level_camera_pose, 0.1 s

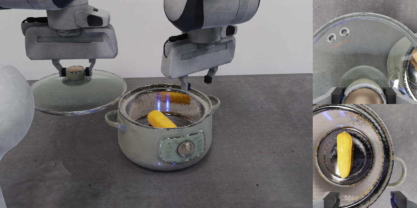R 101 311 685, 0 100 0, 82 1 57, 59. L -189 278 673, 0 100 0, 100 0 7, 46. Camera 506, 0 48 88, 100 0 0
R525578421500600500582501557059 L453570418500600500600500507046

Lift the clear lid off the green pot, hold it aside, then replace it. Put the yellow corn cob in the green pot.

R534576421499600500582500557060 L462570419500600500600500507039
